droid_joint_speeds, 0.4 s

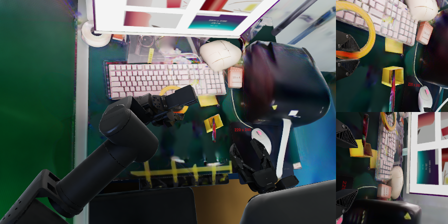R joints 57 -24 -1 -113 -16 -21 0, 269 -270 82, 93 20 -31, 21 -98 0, 74. L joints -15 22 -44 -117 -15 58 -51, 373 -51 75, 17 -64 -75, -97 -25 -1, 17. Camera 152 200 872, 26 -25 -93, -6 -97 24

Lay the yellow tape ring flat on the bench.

[0.00, 0.00, 0.00, 0.00, 0.00, 0.00, 0.00, 0.32, 0.31, 0.00, -0.14, -0.34, -0.13, 0.20, 0.21, 1.00]
